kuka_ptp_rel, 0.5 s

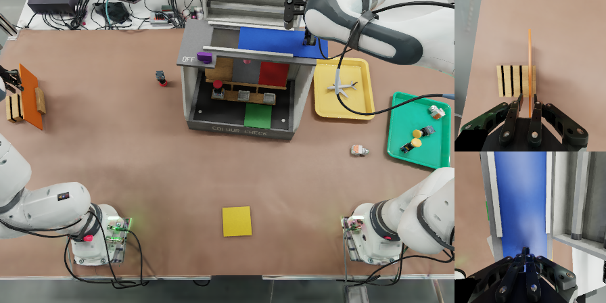R joints 48 3 -18 -102 -7 111 -50, 547 -243 379, 16 -8 -98, 98 -12 17, 1. L joints 16 29 22 -101 -15 128 25, 530 914 143, 1 1 -100, 33 -94 0, 26. Camera -88 16 1042, 35 1 -94, 0 -100 -1

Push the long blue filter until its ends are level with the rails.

R: PTP_REL {A1 0.20, A2 1.26, A3 0.49, A4 1.62, A5 0.17, A6 -0.45, A7 0.45}
R: GRIP(0.6)
